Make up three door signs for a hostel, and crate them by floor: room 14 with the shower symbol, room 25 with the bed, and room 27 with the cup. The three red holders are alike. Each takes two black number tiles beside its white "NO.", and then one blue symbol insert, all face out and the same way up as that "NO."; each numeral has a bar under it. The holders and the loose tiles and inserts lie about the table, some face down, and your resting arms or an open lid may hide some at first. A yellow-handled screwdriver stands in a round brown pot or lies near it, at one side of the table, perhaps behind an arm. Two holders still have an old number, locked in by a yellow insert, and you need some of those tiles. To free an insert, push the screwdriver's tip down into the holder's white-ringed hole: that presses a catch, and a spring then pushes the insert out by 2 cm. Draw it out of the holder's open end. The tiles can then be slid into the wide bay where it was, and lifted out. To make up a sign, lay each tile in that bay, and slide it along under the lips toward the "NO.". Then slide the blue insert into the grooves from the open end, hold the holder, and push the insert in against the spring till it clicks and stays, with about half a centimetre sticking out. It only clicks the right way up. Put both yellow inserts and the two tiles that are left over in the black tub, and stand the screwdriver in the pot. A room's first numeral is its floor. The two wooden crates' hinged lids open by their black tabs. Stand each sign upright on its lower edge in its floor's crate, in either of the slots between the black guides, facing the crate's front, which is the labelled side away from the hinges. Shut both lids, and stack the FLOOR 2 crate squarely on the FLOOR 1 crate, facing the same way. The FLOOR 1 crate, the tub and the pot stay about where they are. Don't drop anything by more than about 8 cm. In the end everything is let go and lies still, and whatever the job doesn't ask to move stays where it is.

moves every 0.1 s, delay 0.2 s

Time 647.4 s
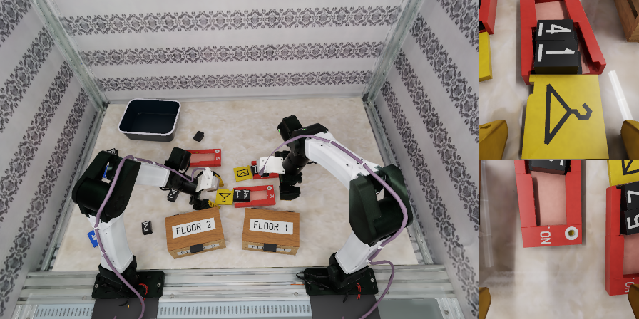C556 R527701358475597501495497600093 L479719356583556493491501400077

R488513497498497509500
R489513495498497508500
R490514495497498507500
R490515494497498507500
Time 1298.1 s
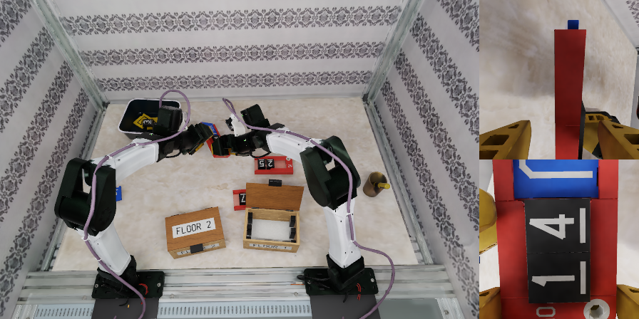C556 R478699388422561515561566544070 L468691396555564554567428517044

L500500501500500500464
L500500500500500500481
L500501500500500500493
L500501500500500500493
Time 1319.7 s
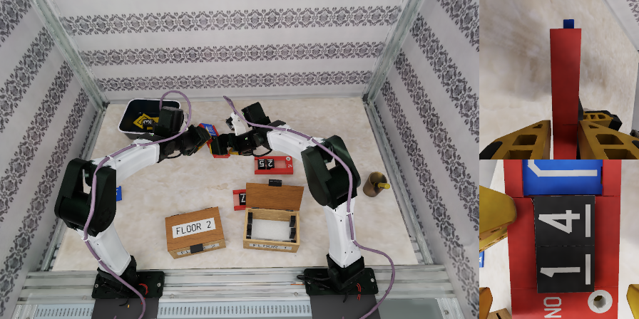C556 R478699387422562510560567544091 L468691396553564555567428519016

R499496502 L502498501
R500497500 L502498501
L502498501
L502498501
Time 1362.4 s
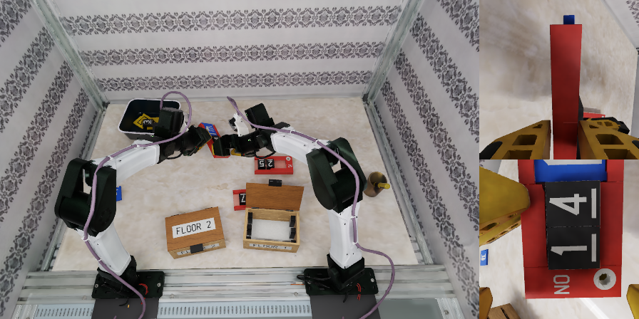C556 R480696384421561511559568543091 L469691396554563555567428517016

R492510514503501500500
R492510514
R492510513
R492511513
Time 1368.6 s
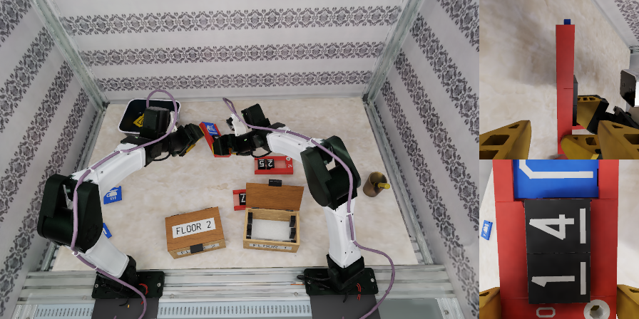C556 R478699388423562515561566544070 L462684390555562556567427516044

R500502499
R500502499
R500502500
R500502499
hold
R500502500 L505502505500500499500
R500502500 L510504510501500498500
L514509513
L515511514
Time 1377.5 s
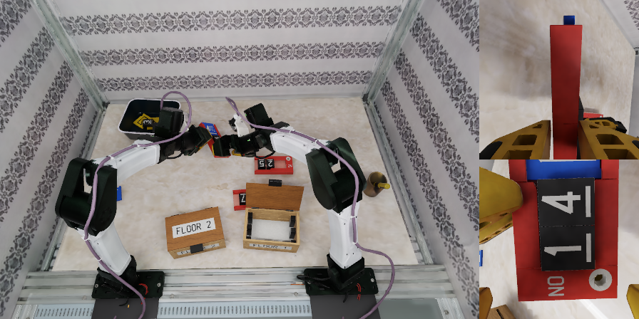C556 R480697385423563512561566543091 L469691396555563555566427517016

R493508512
R493509512
R493509512
R493509511
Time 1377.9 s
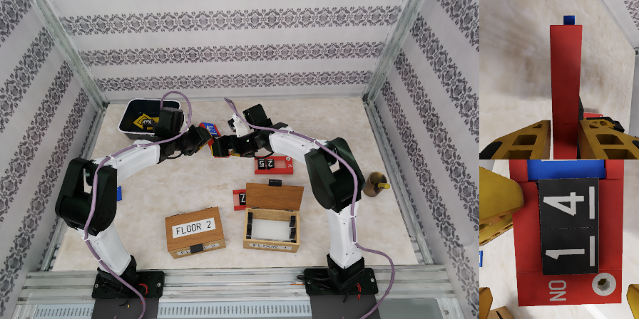C556 R480697385423562513561566543091 L469691396555563555566427517016

R494507510
R495501507
R496496505
R498495503
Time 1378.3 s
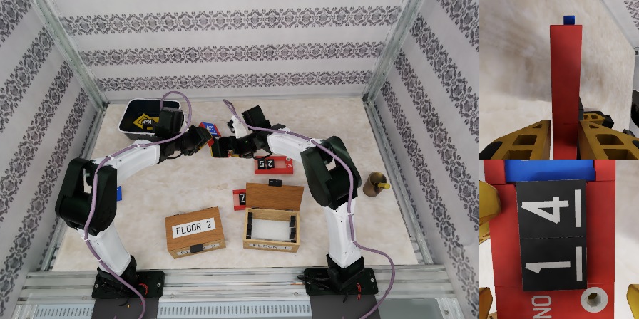C556 R479700387423562513561566543091 L469691396555563555566427517016

hold
hold
hold
hold
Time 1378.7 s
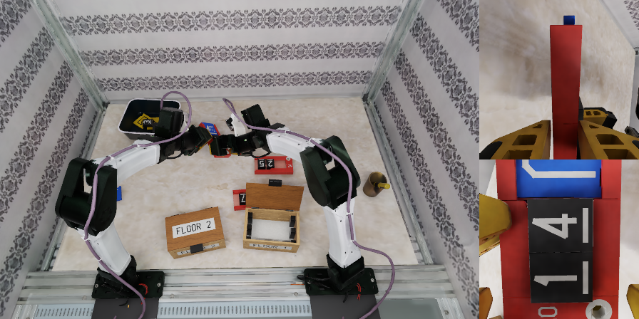C556 R478699388422561514560566545091 L469691396555563555566427517016

hold
R501501499499500500469
R501501499499500500469
R501501499499500500484
R500500498499499500490
R500501498499499500490
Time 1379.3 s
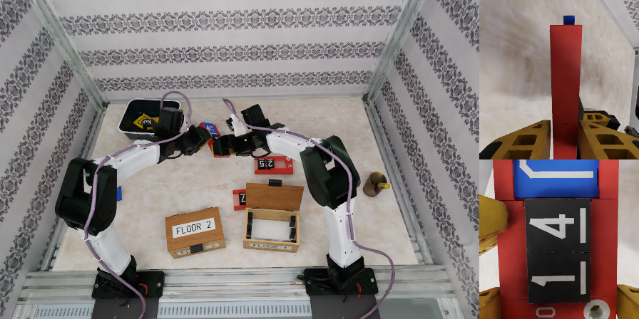C556 R478699388423562515561566545070 L469691396555563555566427517016

R500500498499499500490
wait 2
L500500500500500501522
L500500500500500501522
L500501500500500501515
R498496501 L499504499
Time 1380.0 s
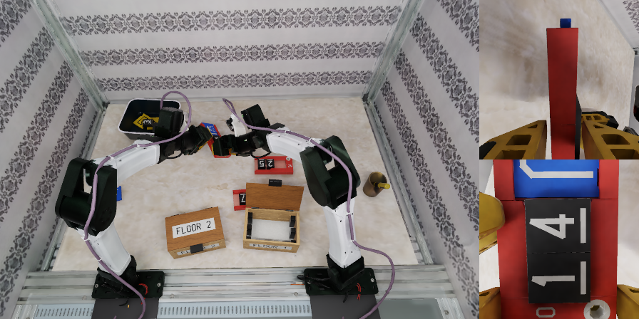C556 R478700387423563513561566543070 L469690397556561556566426515036

R498494502 L499505498
R498494502 L499505498
R498494502 L492502492496500502500
R498495502 L486500486495500502500
R507490501 L479491478495500502500
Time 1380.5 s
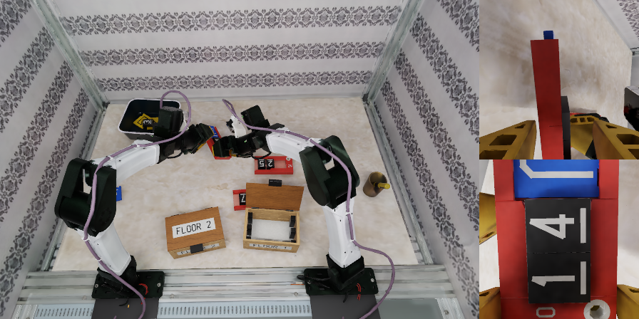C556 R479701387423563513562566543070 L469690397556561556566426515037

R514487501 L476487474495499501500
R518484500501501501490 L475491473494499502500
R510488501 L480500479494499502508
R500491500 L485508484494499502508
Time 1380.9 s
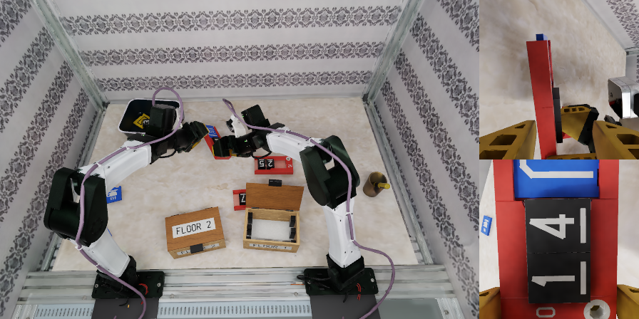C556 R479700387423562512560567544070 L465682393556560558566426513037

R492493498503500501490 L488514488494498502500
R489494498503500501490 L489513490494498501500
R490494499503500501490 L491512492494498501500
R493494501503501501490 L495514494495499501500
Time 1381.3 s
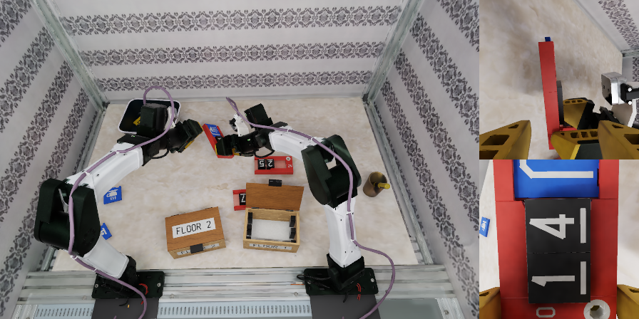C556 R480700388423563512561567543070 L462678390555559559566426513044

R496494504503502501490 L499517495494499501500
R498494506503503501490 L501519496494500501500
R498494506503503501490 L503521497494500501500
R498494506503502501490 L503523499494500501500
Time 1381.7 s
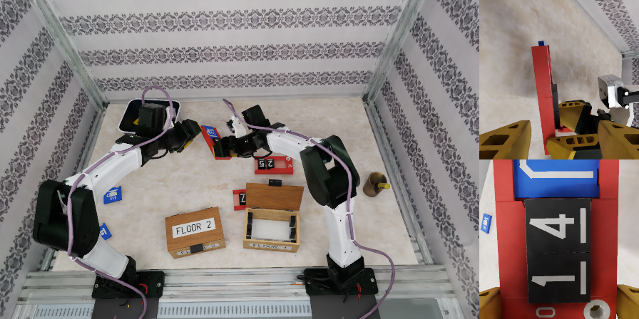C556 R479700386423563511560567544070 L461678391555559560566426513044

R498495505503502501490 L503523499494499501500
R499496504503502500490 L503523499494499501500
R499497503 L502522499494499501500
R500498501 L502523500494499501500
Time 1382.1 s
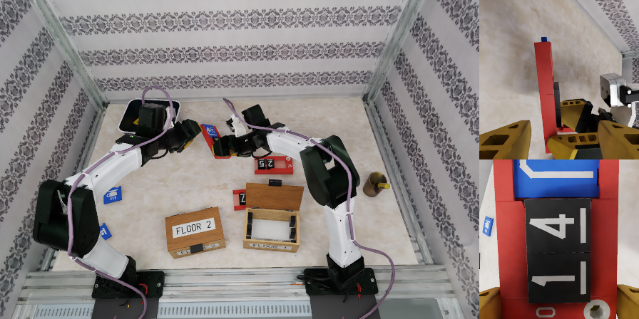C556 R478700387422562512560567544070 L461678391555559560566426513044

L501523500494499501500
R501499499 L501520499494499501500
R501498499 L500513498496499501500
R501498498 L500505499
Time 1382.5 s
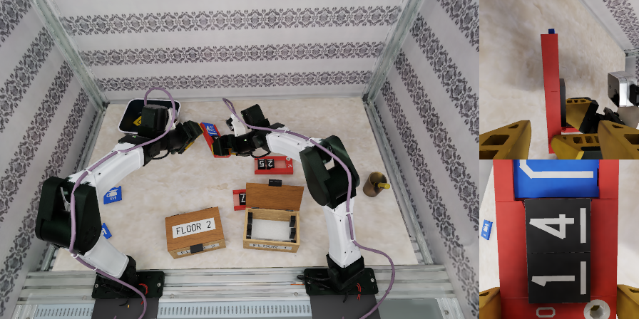C556 R478699388423562514561566544070 L462681391554561558566427514044

R501498498 L499502499
R501498498 L498502500
R501498498 L498502500
R501498498
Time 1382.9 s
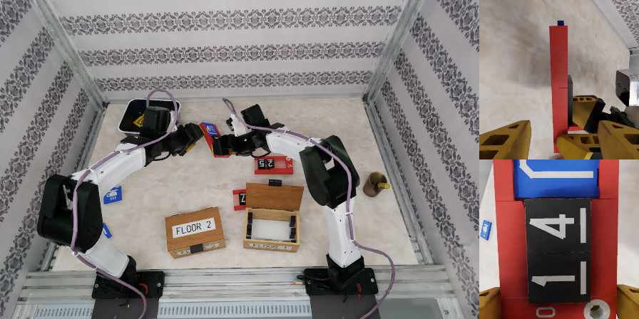C556 R478700388423562515561566544070 L462683390554562557566427516044

R501499498
R501499498
R501498498 L503505505
R501498499 L508508510500499499500
R500498500 L512512513
L513508515
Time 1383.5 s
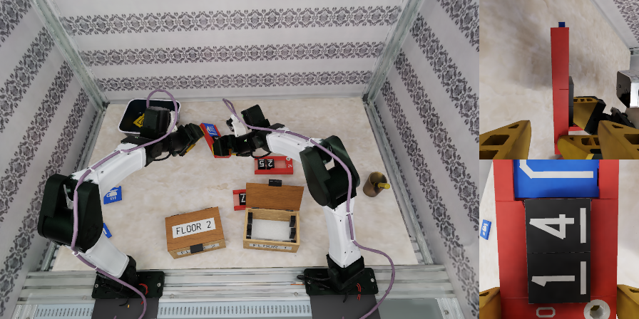C556 R478699388423562515561566544070 L462686391554563555567428518044

L512501515503500499500
L510497515504500499500
L508492513504500498500
L508488514505500498500
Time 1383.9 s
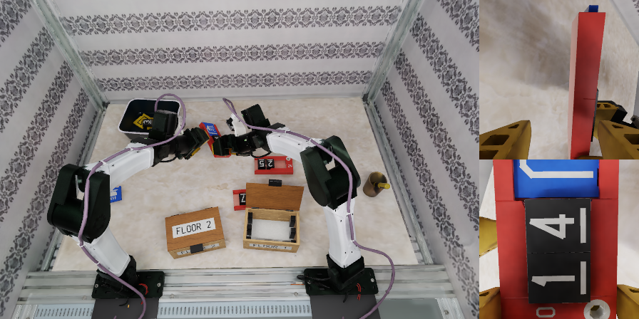C556 R478699388423562515561566544070 L465693392553566553567429521044

L509486515506500498500
L510488515505500498500
L511490516505501498500
R498499497 L511490515505501498500
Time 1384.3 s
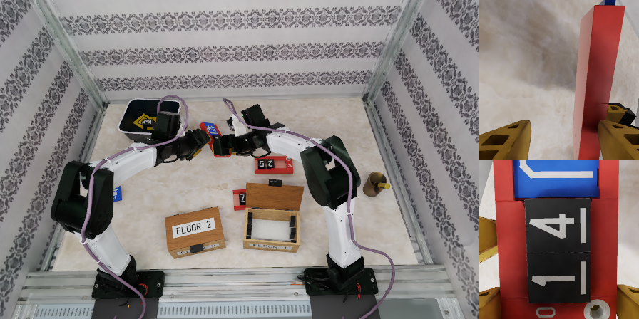C556 R479699389424563516562565544070 L466694393553566553567429521044

R497498496498497502490 L510489513505501499500
R496498494498497502490 L508489511505501499500
R495498494499497502490 L507489510504500499500
R495498494499497502490 L507488510504500499500
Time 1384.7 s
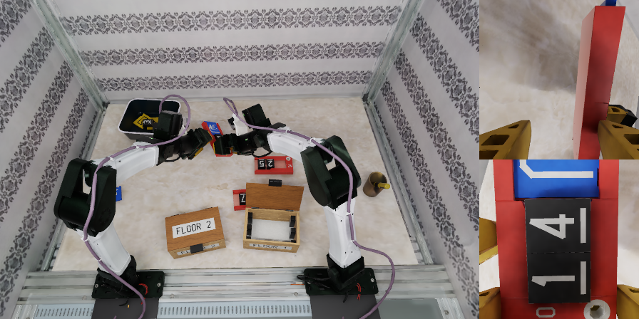C556 R480700390425563517564564543070 L467695394554566553567429521044

R495498494499497502490 L506488511504500499500
R495498494499497502490 L507488510505500499500
R495498494499497502490 L506490509504501499500
R495498495500497502490 L505493505503501499500
R496499497 L504495503
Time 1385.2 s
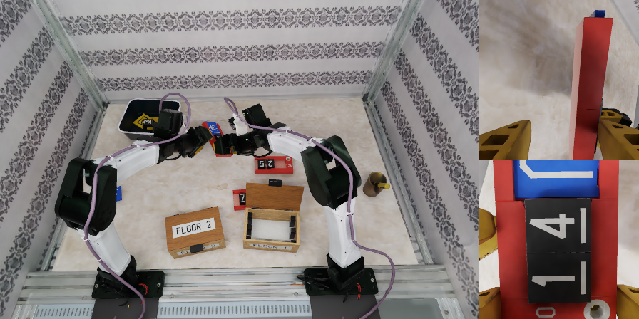C556 R479699389424562516562566543070 L468693396553565554567428520044

R505502506502502498490 L499496501
R512504514502506496490 L497496501
R512505514502506496490 L496496501
R511505514502506496490 L496497500
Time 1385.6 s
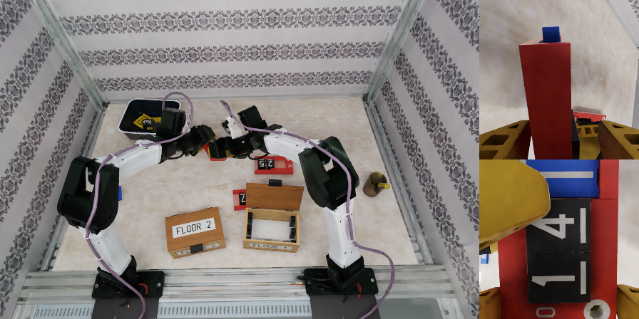C556 R475698384420559509556569546070 L470693396554564555567428518044

R510504512502506496490 L497497500
R506503508501504497490 L499497499
R502502504 L499497499
L498497499
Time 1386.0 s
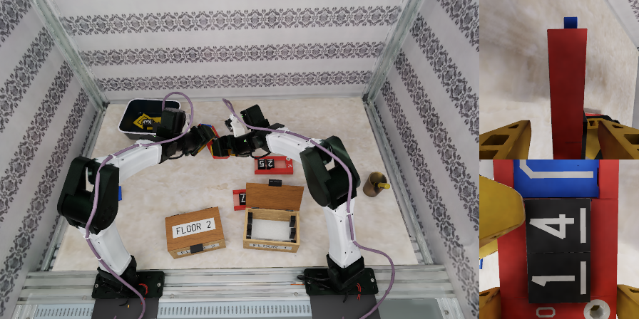C556 R478699387422561513559567545070 L470693396554564555567428518044

L498498499
L499497499
L499498499
L499498499
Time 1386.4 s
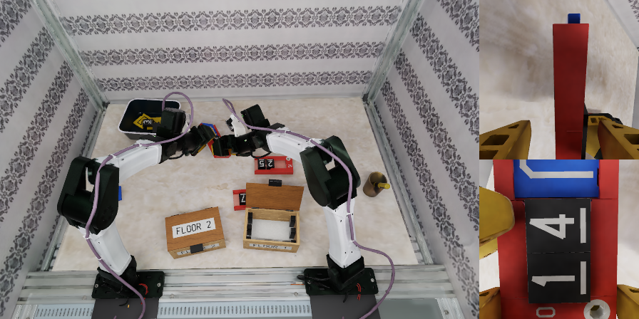C556 R478699388423562514561566545070 L470693396554564555567428518044

L499498500
L499498500
L499498500
L499499499
hold
R500502499
R500502499 L499502499
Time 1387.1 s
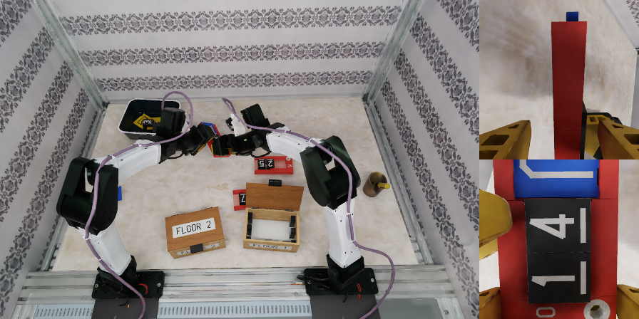C556 R478699388423562514561566545070 L470692396555563555567427517044

L499503499
L499503499
L500503499499500500464
L500502499499500500464
L500502499499500500481
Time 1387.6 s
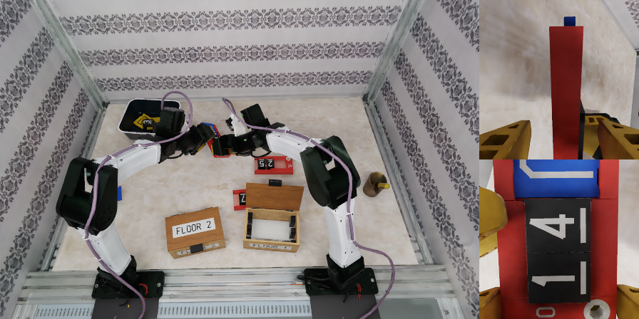C556 R478699388423562514561566545070 L469692397555563555567427517027

L500503499499500500493
L500502499499500500493
L500502499499500500493
L500502499
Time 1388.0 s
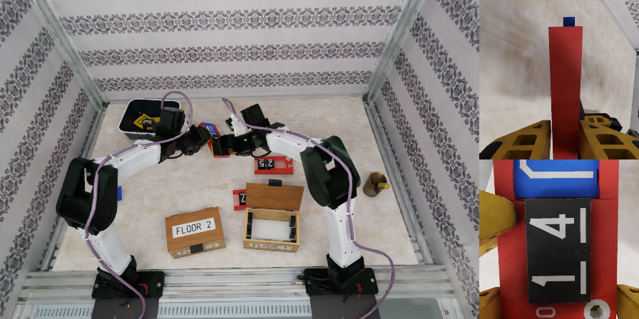C556 R478699388423562514561566545070 L469692397555563555566427517016

L500502499
R500501499500500500522 L500502499
R500501499500500500522 L500502499
R500501499500500500515
L501499502
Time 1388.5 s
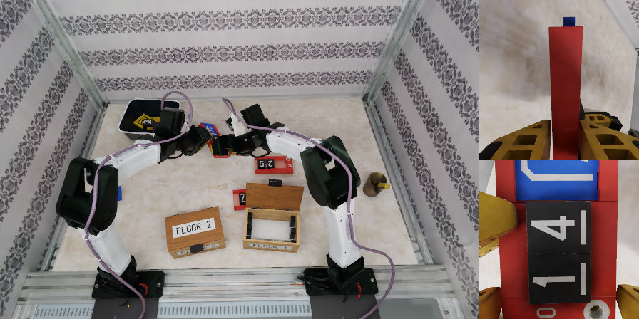C556 R478699388423562514561566545090 L469692396554564554567428519016

L501498503
L501498503
R509499497499499499500 L501498503
R517496494498499499500 L501498503
R525489490497499499500 L502498502
R531485488497499498500 L502498502
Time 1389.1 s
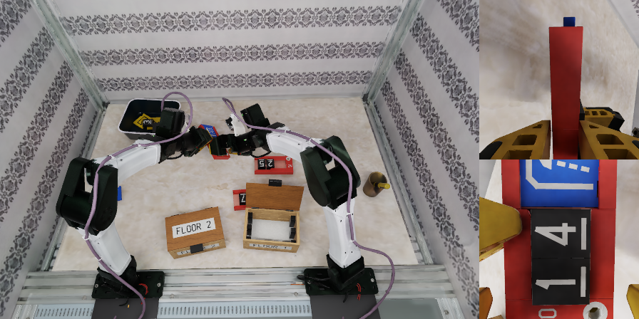C556 R478698388422561514560566545091 L469693396554565554567428519016

R531482484497498498500 L501498502
R525488482497497497500
R521495484496498497500
R518502486494499496500
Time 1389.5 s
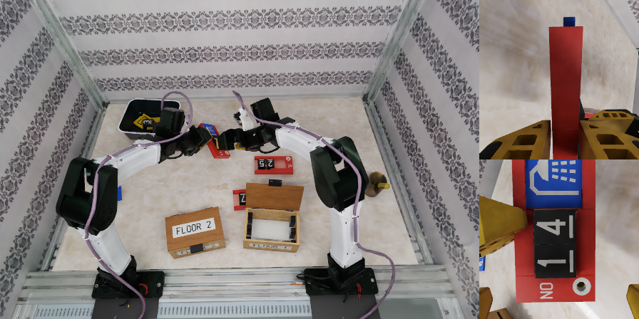C556 R485692389422560516560567545091 L469692396554564555567428518016

R516504489494500497500
R510505489495499497500
R504505489497499498500
R499506489498498498500
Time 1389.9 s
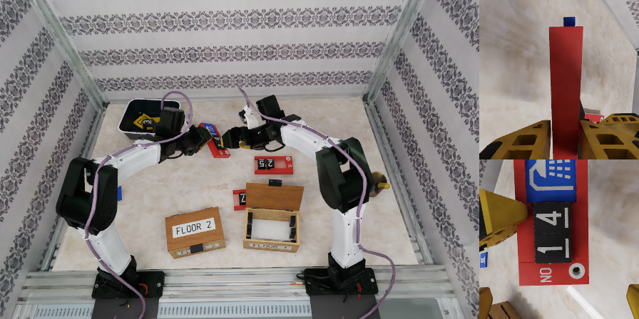C556 R489691389422561515561567543091 L469692396554563555567427518016

R497507489498498498500
R496509490498498498500
R496509491498498498500
R496509491498498498500
R498509492498499498500
R499509493498499498500
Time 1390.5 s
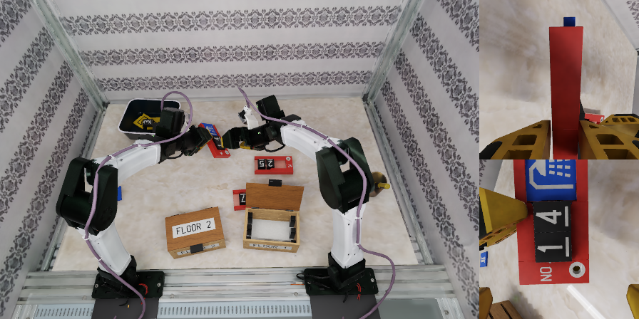C556 R488691388422561514560567543091 L469692396554563555567427518016

R499509493498499498500
R499509493498499498500
R499509493
R500508494
R502507496
R502504499
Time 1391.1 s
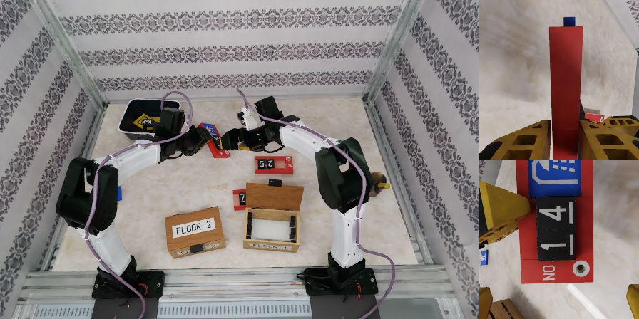C556 R487692387422561513560567543091 L469692396554563555567427518016

R502503500
R502503500
R502502500
R502502500
R502502500
R502502500
R501502500
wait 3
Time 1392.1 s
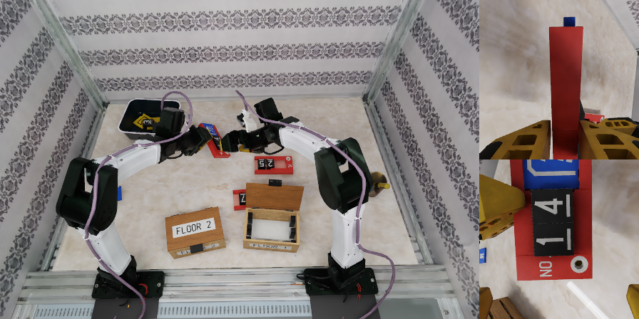C556 R487693386423562512561567543091 L469692396554563555567427518016

R494502503501501500500
R487504506502501501500
R482508505
R478510505
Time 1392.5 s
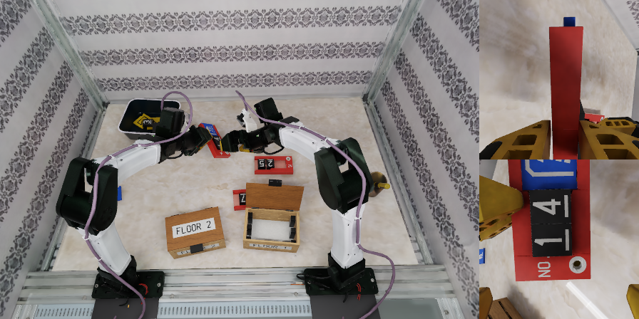C556 R487693386423563513561566543091 L469692396554563555567427518016

R480511507
R483510508
R487506509
R488504509502501502500
